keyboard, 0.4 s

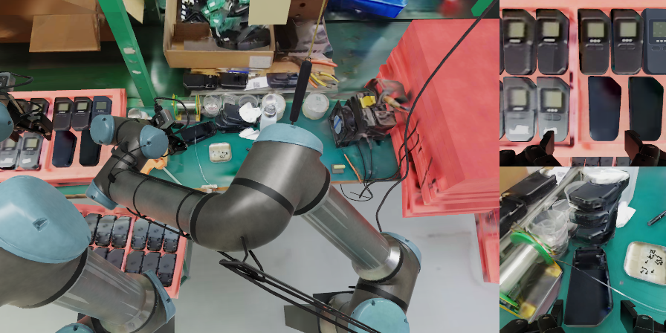R -159 994 513, 53 77 36, 46 10 -88, 65. L -537 844 417, 0 100 0, 100 0 8, 80. Camera 1035, 5 92 38, 100 -5 0

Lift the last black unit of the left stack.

R> d4 f6 w3
